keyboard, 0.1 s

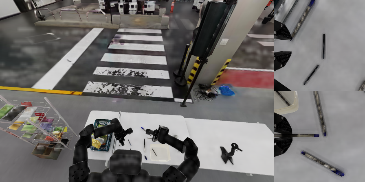R 194 1294 510, -14 98 15, 23 -11 97, 8. L -151 1273 459, 2 100 0, 48 -1 -87, 26. Camera 1377, 0 72 70, 100 -1 0

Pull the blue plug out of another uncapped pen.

R> a6 r1 s6 q1 x8 L> d2 r1 s1 e1
